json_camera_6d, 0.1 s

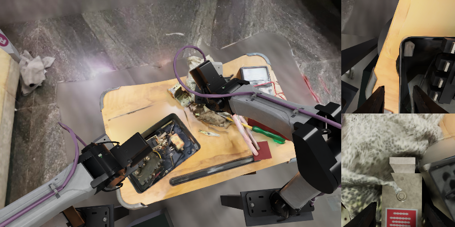R 128 -77 811, 0 -18 98, 100 4 0, 46. L -151 160 688, -11 20 97, 79 -57 21, 28. Camera 798, 0 -33 -95
{"right": {"position": [0.128, -0.077, 0.811], "rotation": [0.040, -0.983, -0.177, 0.999, 0.040, 0.002], "gripper": 0.046}, "left": {"position": [-0.151, 0.160, 0.688], "rotation": [-0.599, -0.795, 0.097, 0.794, -0.573, 0.205], "gripper": 0.028}}

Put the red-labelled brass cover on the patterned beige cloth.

{"right": {"position": [0.126, -0.085, 0.772], "rotation": [0.033, -0.985, -0.171, 0.999, 0.033, 0.001], "gripper": 0.046}, "left": {"position": [-0.151, 0.162, 0.702], "rotation": [-0.599, -0.795, 0.097, 0.794, -0.573, 0.203], "gripper": 0.028}}
